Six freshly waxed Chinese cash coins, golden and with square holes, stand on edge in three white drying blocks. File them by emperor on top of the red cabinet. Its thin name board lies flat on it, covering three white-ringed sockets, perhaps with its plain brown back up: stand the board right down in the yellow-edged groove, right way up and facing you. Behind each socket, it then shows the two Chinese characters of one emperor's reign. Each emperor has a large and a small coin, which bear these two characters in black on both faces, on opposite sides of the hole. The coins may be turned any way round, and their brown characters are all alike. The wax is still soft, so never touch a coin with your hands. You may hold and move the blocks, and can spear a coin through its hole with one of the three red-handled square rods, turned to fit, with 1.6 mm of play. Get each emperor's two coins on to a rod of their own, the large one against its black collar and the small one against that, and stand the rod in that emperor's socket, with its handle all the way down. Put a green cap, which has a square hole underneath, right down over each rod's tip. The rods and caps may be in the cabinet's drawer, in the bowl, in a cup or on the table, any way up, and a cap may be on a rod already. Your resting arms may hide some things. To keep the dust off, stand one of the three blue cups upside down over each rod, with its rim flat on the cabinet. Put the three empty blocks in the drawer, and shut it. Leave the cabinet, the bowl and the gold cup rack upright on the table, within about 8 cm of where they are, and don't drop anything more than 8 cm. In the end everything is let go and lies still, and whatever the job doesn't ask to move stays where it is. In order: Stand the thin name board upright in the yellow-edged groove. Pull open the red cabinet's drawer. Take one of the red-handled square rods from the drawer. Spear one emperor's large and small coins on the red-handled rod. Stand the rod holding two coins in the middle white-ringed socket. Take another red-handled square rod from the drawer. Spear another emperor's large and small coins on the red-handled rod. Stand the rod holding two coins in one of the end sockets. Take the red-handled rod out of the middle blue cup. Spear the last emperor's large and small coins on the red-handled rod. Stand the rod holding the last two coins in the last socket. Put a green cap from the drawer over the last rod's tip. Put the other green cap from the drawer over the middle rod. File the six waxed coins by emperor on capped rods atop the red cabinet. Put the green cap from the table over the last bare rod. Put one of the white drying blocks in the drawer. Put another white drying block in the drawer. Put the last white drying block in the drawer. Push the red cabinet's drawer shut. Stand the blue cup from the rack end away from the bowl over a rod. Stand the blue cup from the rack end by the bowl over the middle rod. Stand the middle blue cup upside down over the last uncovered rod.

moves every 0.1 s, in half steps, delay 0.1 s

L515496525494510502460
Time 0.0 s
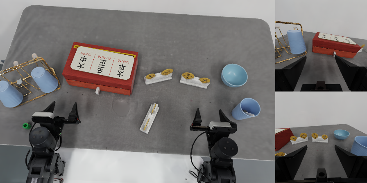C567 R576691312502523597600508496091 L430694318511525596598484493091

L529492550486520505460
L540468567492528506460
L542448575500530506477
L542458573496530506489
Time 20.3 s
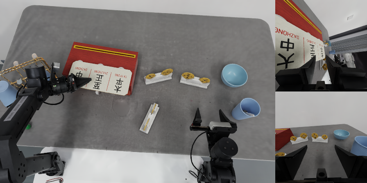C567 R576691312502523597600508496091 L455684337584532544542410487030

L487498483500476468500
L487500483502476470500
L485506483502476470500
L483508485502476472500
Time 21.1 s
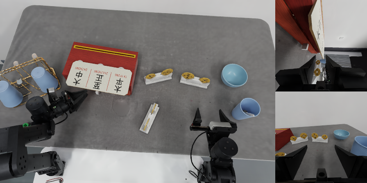C567 R576691312502523597600508496091 L450697328575515564509401513030

L494484500512492493500
L503476510516498499500
L511478515516500501500
L513480517514500501500
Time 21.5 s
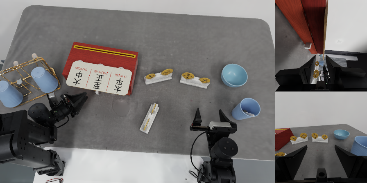C567 R576691312502523597600508496091 L451698329573513567506401513030

L511478517514500501500
L511478515514500501500
L513480515514500501500
L511478513514500501500
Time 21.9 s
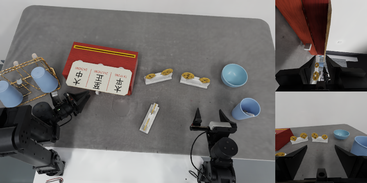C567 R576691312502523597600508496091 L453699331573513567506401514030

L505476510516500501500
L502476506514502501500
L502474504514502501500
L502476504514502501500
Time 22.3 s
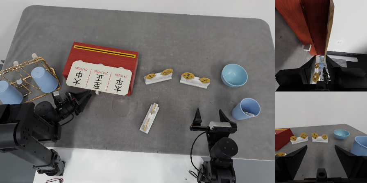C567 R576691312502523597600508496091 L453699332572513568505401513030

L502476504514502501500
L502482502512502501500
L500490500506502500500
L500494500
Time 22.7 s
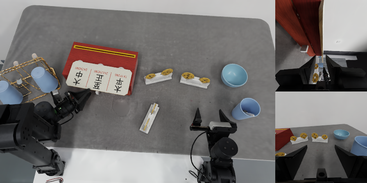C567 R576691312502523597600508496091 L453696332573510568506400508030

hold
hold
hold
L514502507
L525502512
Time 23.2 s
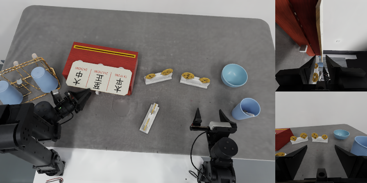C567 R576691312502523597600508496091 L455696332574509567506400507030

L525502514
L517502513
L509502511
L507500510
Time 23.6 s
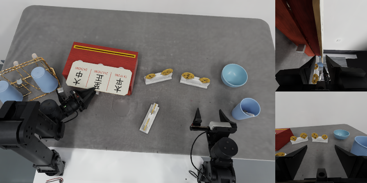C567 R576691312502523597600508496091 L459696334574509567506400507030

L509500513
L509502513
L509502513
L509502511
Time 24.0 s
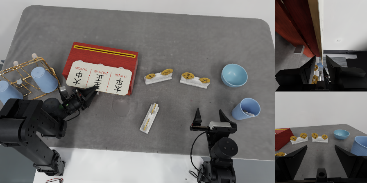C567 R576691312502523597600508496091 L461696336574509567506400507030

L504502508500498500470
L500504504498498500470
L500502502500498500484
L498510502494496502495
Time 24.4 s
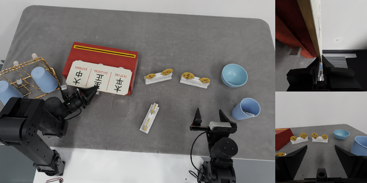C567 R576691312502523597600508496091 L462695337574507567506400504006

L498512502494496502495
L496514502494498502495
L496512502
L498512500
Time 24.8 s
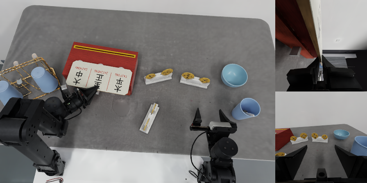C567 R576691312502523597600508496091 L462695337574507567506400505006

L498510500
L498508500
L498508500
L500508500
L500506500
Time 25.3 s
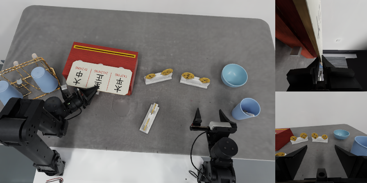C567 R576691312502523597600508496091 L462695337574508567506400505006

L498506500
L498506500
L500504500
R472466496504494496460 L500474500502498498495
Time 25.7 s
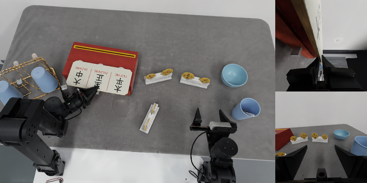C567 R575691312500523597600508498084 L462695337574509567507400506006

R444432493508490493460 L500444500504498496495
R438434492513490491460 L502422502514498505495
R448460493511496491470 L506404504523498513495
R470482496504500492482 L506424504523500513496
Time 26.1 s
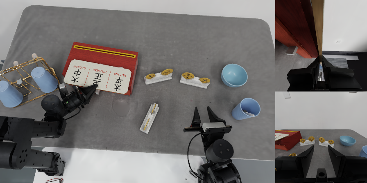C567 R562681311492517598600502508032 L461687337570513570512401506005

R466476496508500493493 L510418503529502520496
R450474495510494493500 L512404503534504528496
R466480496508496496500 L512412505533504520496
R466480496510498495500 L510426503531504522496
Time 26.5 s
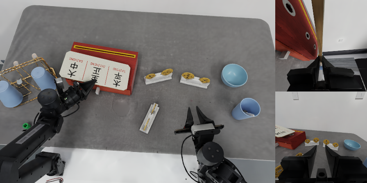C567 R555678310488513599599497512028 L462678338568517571526403498005

R448480495511494491500 L512426503532504528496
R434476494513490491500 L514414507542506533496
R436472494514490493500 L514426507542506535496
R436474492514490493500 L514436505538506536496
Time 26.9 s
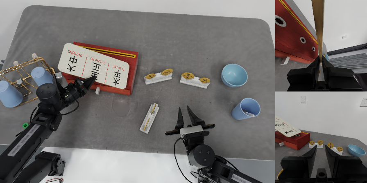C567 R541674308481506598597488519028 L463674338564527572549414489005

R434476492514490493500 L514434507540508534496
R434478492512490493500 L513432509540508534496
R432476492514488493500 L513432509540508534496
R430478492514488493500 L513430509540510532496
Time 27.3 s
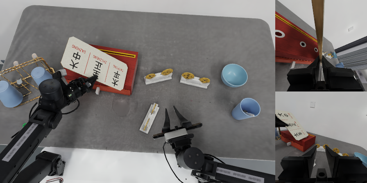C567 R530672307475501597595480524028 L464672338559534573567429479005

R430480492514488493500 L513430509538510532496
R430482492514486493500 L515430509538510532496
R428484492512486493500 L515430511538512532496
R425486489513486491500 L511432513536512532496
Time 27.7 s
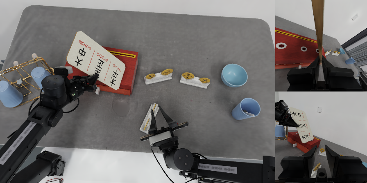C567 R516670306468495594591472530028 L466669338555540573580451466005

R425488489513484489500 L511436513534510532496
R428488494513486491500 L511438513534510534496
R430488498513486491500 L511440515532510534496
R458494497508490494500 L507446514527506518496
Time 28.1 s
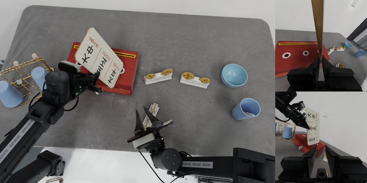C567 R502668305459491591586463535028 L467665339550546573587478455005

R473496514504494496500 L505448512525506514496
R478496531 L507446514525506516496
R474500530 L507446514525506516496
R481506519 L509448513522506507496
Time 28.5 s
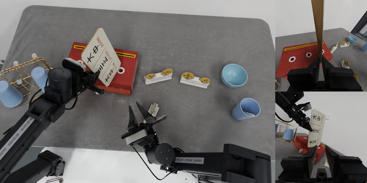C567 R499666309458489590586462535028 L467664339546550573587491451005

R488508507 L511444513523508513496
R494506502 L513440515527512522496
R494506500 L515438515528514528496
R496506500 L517436515528516528496
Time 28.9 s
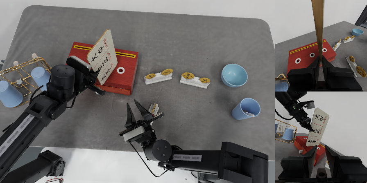C567 R498666310458489590585462535028 L467663339540555573584510446005

R496506500 L519436515528518526496
R496506500 L519438515528520526496
R496506500 L521440515527520524496
R498504500 L523440515527522524496
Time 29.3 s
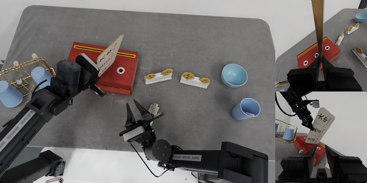C567 R497667310457490590585462536028 L467661340534560572571534438005

L523444515525522524496
L523446515523522523496
L521448515523522523496
L523448515523524521496
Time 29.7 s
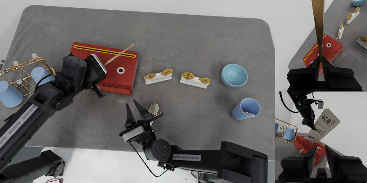C567 R497667310457490590585462536028 L468660340528565570551552432005

L521450515520516507496
L521452513516508493496
L521452515517504485496
L523450515517504483496
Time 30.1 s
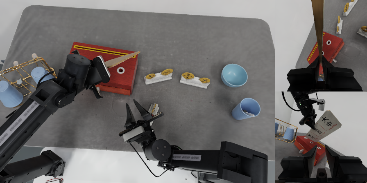C567 R497667310457490590585462536028 L468660340526567569541558429005

L523450515517504481496
L523450515515502481496
L519456513513502485496
L511470509509502489496
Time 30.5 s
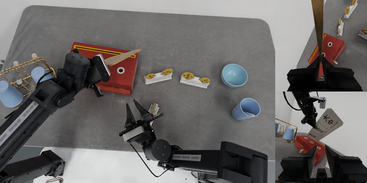C567 R497667310457490590585462536028 L470656342529563572543559432005

L508484504504500492496
L504492502
L500496502
hold
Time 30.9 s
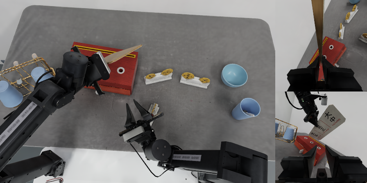C567 R497667310457490590585462536028 L471654342531560573545559433005

L502498502503508514496
L504498502506514528496
L504502502506518540496
L500508500503520544496
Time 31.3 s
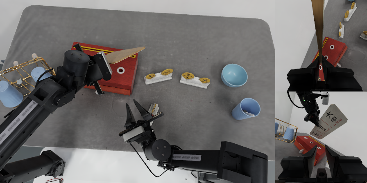C567 R497667310457490590585462536028 L472653343529562573532566432005

L498508502505520544496
L500508500505520542496
L500506502505520542496
L500506502505520542496
